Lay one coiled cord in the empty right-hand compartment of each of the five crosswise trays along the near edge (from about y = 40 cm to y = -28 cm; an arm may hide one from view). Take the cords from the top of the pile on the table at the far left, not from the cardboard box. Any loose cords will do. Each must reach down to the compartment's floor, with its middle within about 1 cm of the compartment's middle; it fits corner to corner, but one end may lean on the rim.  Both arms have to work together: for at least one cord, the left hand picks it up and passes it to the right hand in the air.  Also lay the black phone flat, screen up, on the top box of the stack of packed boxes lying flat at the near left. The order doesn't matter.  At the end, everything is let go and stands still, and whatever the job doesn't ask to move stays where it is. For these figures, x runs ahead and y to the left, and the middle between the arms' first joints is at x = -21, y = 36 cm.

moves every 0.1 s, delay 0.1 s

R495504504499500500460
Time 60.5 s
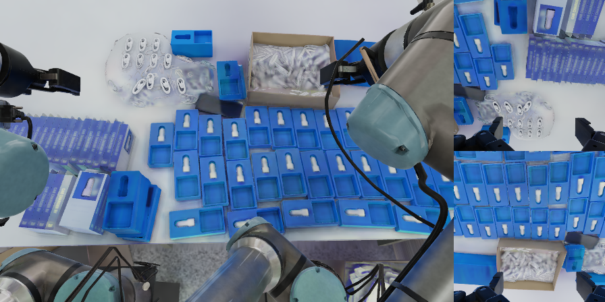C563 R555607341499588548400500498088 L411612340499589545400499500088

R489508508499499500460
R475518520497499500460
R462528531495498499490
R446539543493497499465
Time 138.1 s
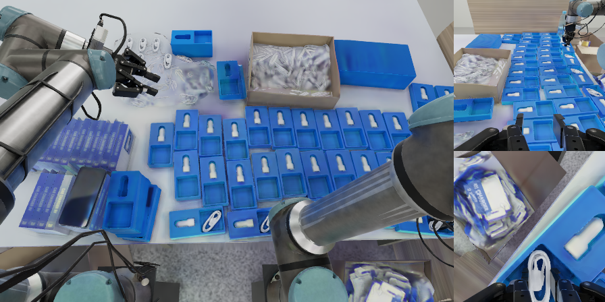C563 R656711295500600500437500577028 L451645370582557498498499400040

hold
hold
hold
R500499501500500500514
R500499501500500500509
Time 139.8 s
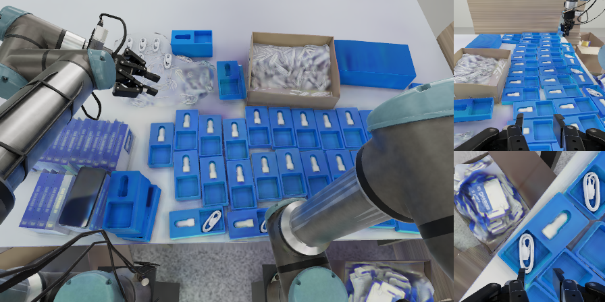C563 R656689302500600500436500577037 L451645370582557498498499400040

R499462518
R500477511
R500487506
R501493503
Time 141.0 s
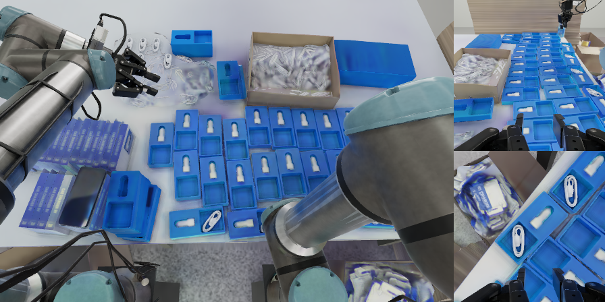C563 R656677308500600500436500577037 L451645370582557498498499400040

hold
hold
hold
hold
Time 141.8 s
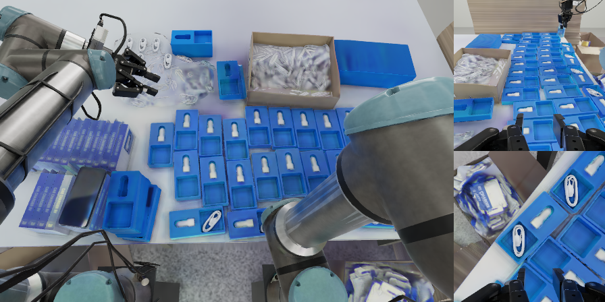C563 R656677307500600500436500577037 L451645370582557498498499400040

done
